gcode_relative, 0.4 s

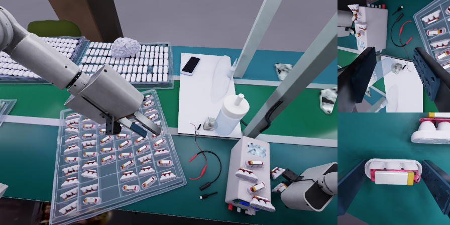R 338 -324 25, 7 5 -100, 54 -84 0, 61. L 432 121 283, -13 -63 -77, 16 75 -64, 42. Camera 254 66 635, 56 1 -83, 1 -100 -1

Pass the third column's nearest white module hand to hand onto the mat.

T1 G91 G1 X1.8 Y-3.8 Z-6.4 A-0.5 B0.0 C-0.5 S78.3
T2 G91 G1 X0.0 Y0.0 Z0.0 A0.0 B0.0 C0.0 S42.4
